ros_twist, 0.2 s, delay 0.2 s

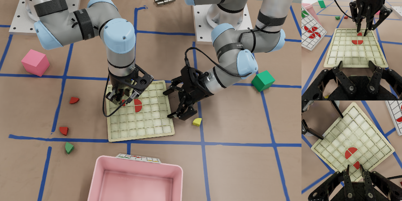R 405 -33 25, 0 0 -100, 82 -58 -1, 40. L 422 117 10, 9 -70 -71, -99 -14 0, 89. Camera 866 10 817, -50 6 -87, 0 100 7

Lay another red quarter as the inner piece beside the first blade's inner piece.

right_twist: {linear: {x: -0.001, y: -0.002, z: 0.013}, angular: {x: 0.00, y: 0.00, z: 0.00}}
right_gripper: {position: 0.039}
left_twist: {linear: {x: 0.000, y: 0.000, z: 0.000}, angular: {x: 0.00, y: 0.00, z: 0.00}}
left_gripper: {position: 0.089}
